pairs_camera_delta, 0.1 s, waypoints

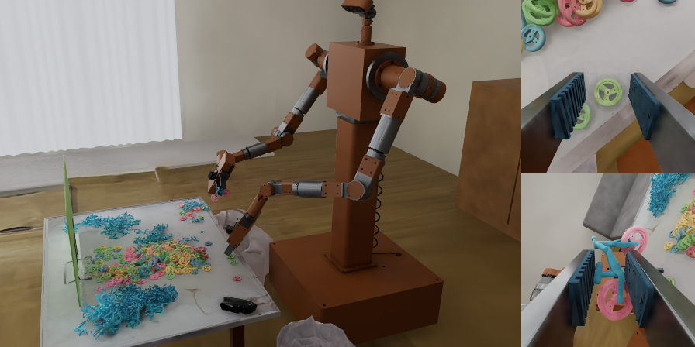R -150 59 1884, 5 49 -87, -47 78 41, 23. L -111 280 1840, -46 77 44, 30 -34 89, 37. Camera 930, 0 -94 -34

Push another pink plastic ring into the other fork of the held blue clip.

R: position x=-30 y=+76 z=+80 rotation rx=+22.3 ry=-11.3 rz=+25.7 grip=-23 | L: position x=-3 y=-2 z=-2 rotation rx=+0.1 ry=-0.1 rz=+0.2 grip=-1
